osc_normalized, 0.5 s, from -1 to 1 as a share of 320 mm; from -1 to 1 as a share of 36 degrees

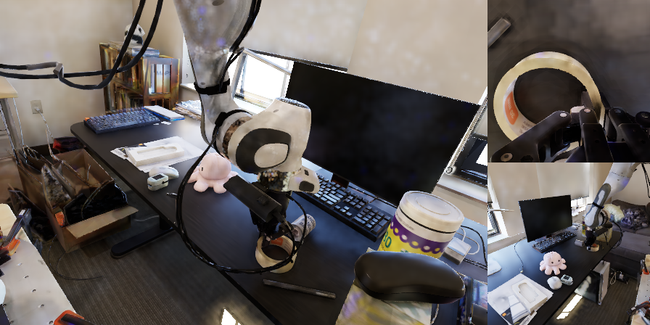R 512 -204 21, 0 0 -100, 17 98 0, 11. Camera 60 -447 474, 72 54 -44, 64 -76 13

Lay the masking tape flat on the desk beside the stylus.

[0.002, 0.001, 0.001, 0.000, 0.000, 0.000, 1.00]
